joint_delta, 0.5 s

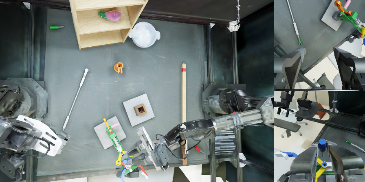R joints 15 9 19 -38 -17 33, -199 76 225, -44 86 -26, 89 46 1, 12. L joints -33 -48 42 2 71 86, -97 288 225, -19 -37 -91, -45 -79 41, 55. Camera -4 200 850, 6 -26 -96, -1 -97 26

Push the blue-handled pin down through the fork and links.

R494503525532483464488 L500500500500500500501
